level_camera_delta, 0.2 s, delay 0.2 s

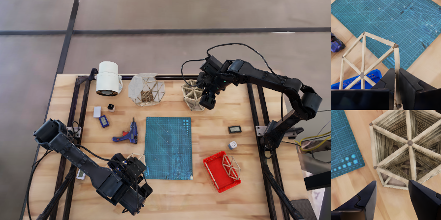R 172 895 492, -34 93 10, 37 3 93, 34. L -108 896 152, 32 86 40, 69 8 -72, 4. Camera 1054, 0 91 42, 100 0 0

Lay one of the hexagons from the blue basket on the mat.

R504501448497514503501 L528514527503513503496
